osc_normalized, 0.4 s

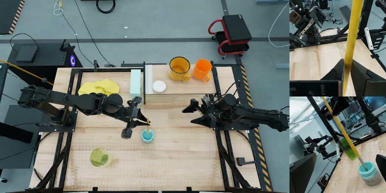R -33 -219 221, -29 95 10, 78 30 -55, 80. L -87 -21 299, -23 -89 -40, -97 25 0, 9. Camera -291 -17 1012, 42 1 -91, 0 -100 -1

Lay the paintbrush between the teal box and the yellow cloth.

[0.000, 0.000, 0.000, 0.000, 0.000, 0.000, -1.00, 0.000, 0.001, -0.146, 0.000, 0.000, 0.000, 1.00]
